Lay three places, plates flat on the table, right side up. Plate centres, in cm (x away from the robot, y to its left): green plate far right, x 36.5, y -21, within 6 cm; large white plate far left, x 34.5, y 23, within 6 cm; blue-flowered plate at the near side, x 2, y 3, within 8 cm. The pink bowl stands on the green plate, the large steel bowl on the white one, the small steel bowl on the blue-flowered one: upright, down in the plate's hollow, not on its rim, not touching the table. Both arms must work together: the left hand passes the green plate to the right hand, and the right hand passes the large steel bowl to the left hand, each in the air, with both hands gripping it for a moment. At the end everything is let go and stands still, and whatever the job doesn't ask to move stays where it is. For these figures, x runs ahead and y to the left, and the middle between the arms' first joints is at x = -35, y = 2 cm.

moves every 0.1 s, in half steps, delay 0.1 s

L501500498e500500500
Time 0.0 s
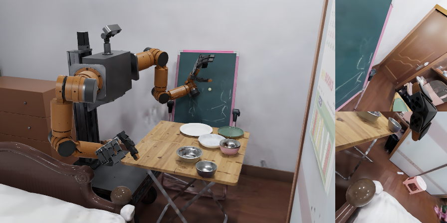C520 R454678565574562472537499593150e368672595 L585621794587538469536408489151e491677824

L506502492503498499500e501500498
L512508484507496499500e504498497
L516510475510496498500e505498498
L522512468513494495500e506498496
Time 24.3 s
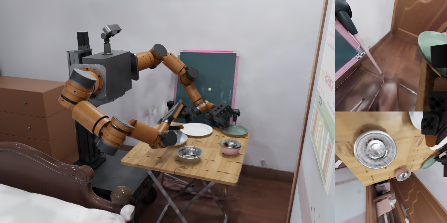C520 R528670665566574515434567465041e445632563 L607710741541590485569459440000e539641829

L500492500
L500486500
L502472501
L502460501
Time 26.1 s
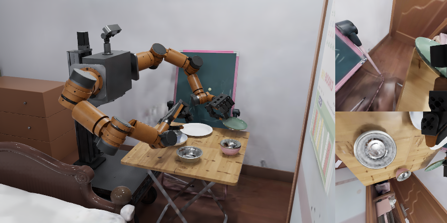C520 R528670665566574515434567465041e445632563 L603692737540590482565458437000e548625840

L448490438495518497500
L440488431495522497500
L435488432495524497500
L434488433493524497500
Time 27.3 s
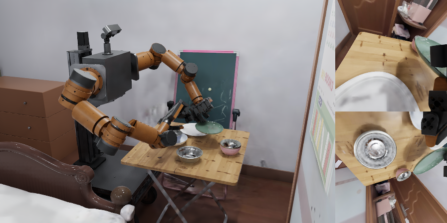C520 R528670665566574515434567465041e445632563 L557683699527583451522445419000e538634810

L441490470495518496500
L455492479496514498500
L473496487498510499500
L486498493e477510478
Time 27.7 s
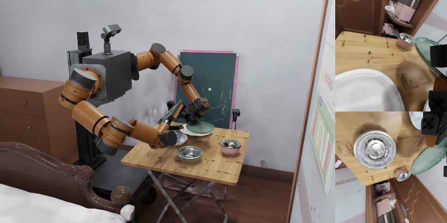C520 R528670665566574515434567465041e445632563 L547681694523581446511442419000e532636802

L493500497
hold
hold
hold
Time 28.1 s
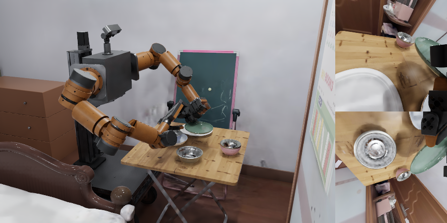C520 R528670665566574515434567465041e445632563 L546681694523581446511442419000e530637800

hold
Le494502493
Le494502493
hold
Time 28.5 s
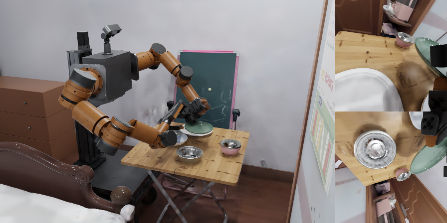C520 R528670665566574515434567465041e445632563 L546681694523581446511442419000e530637800

hold
hold
R502506501
R506514501502500501500
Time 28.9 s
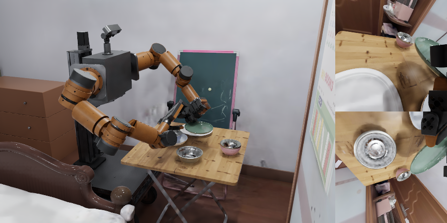C520 R528670665566573515434567465041e446633564 L546681694523581446511442419000e530637800

R511526505503500504500
R516536508
R523538511
R526536515501500503500
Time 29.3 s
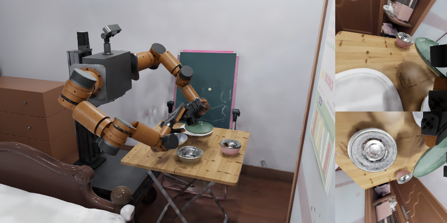C520 R532677666565574516433566466041e447636569 L546681694523581446511442419000e530637800

R520526514501500503482e503526537
R516518512500500500482e499524530
R512510508500500500484
R506504505500500500484
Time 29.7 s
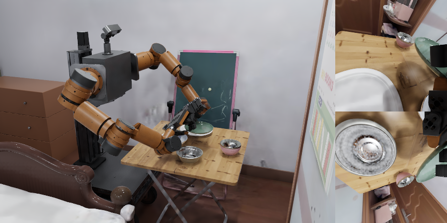C520 R536682668564575516432565466004e448640576 L546681694523581446511442419000e530637800

R504502502500500500496
hold
hold
hold
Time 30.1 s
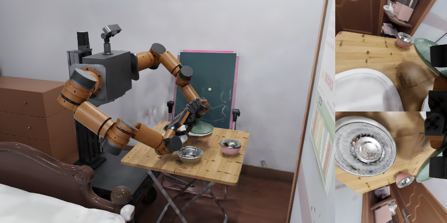C520 R536682669564575516432565466000e448641577 L547681694523581446511442419000e530637800

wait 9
L500500500500500500525
L500500500500500500525
L500500500500500500510
hold
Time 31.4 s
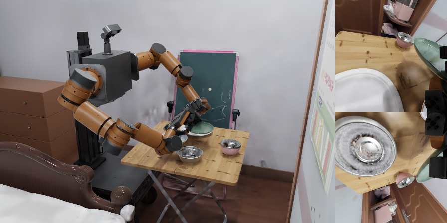C520 R536682669564575516432565466000e448641577 L547681694523581446511442419027e530638800

Le492504494
Le492504494
hold
hold
